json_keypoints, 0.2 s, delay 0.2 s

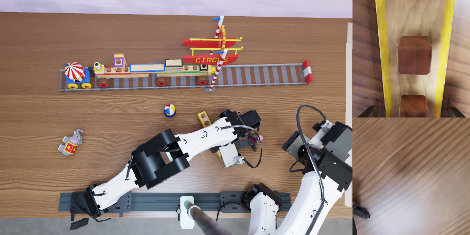R 162 -381 167, 33 -26 -91, -63 -77 -1, 70. L 207 -150 19, 1 0 -100, -42 91 0, 48. Camera 40 21 912, 28 -2 -96, 0 -100 2
{"right": {"points": [122.6, -350.2, 276.2, 190.5, -346.0, 167.5, 133.2, -415.9, 166.5]}, "left": {"points": [205.9, -150.8, 139.1, 192.8, -119.6, 19.1, 221.3, -181.4, 19.2]}}

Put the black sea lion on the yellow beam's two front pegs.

{"right": {"points": [124.5, -346.0, 274.7, 189.8, -340.1, 164.8, 137.2, -411.7, 165.6]}, "left": {"points": [205.3, -150.1, 160.0, 191.5, -119.2, 39.8, 220.4, -181.3, 40.1]}}
